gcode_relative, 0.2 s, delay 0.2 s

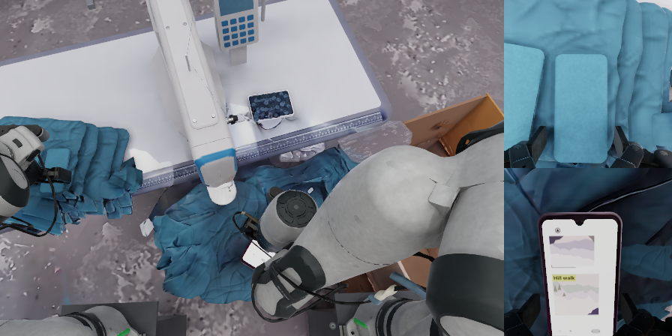R 203 -62 5, -2 11 -99, -55 -83 -8, 89. L 373 471 86, 18 -1 -98, -2 -100 1, 77. Camera 66 -11 926, 36 -3 -93, -4 -100 1

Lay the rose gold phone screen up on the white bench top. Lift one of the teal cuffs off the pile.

T2 G91 G1 X0.0 Y0.0 Z0.0 A0.0 B0.0 C0.0 S76.8
